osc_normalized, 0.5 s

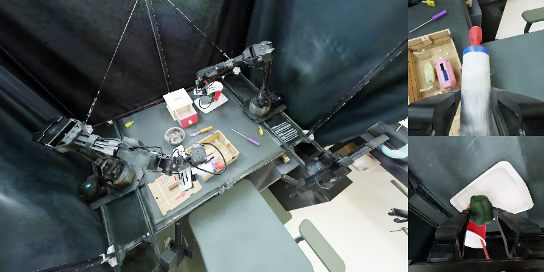R 199 -195 97, 3 -35 -94, 54 79 -28, 40. L -252 140 260, -15 -56 -82, -97 26 1, 39. Camera -434 216 837, 45 -26 -85, -50 -87 0

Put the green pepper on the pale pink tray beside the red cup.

[0.030, -0.011, -0.180, -0.007, 0.001, 0.012, 1.00, 0.000, 0.000, 0.000, 0.000, 0.000, 0.000, 1.00]
